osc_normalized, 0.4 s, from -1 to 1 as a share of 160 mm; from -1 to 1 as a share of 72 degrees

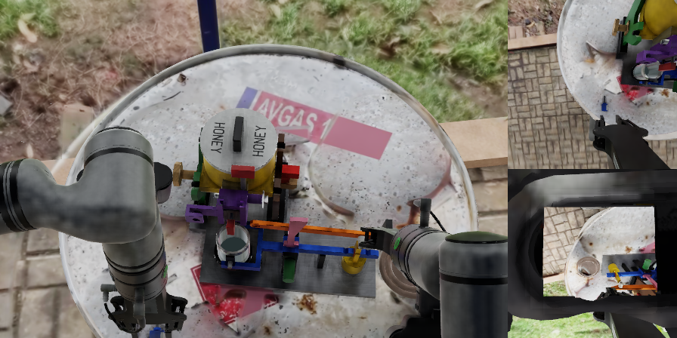R 353 -128 116, 52 2 -86, 4 100 5, 9. L 230 166 81, -10 5 -99, 5 -100 -6, 34. Camera 12 29 846, 51 2 -86, 4 -100 0

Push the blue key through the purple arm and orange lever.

[0.011, 0.095, 0.005, 0.000, 0.000, 0.000, 1.00, 0.000, 0.000, 0.000, 0.000, 0.000, 0.000, -0.08]
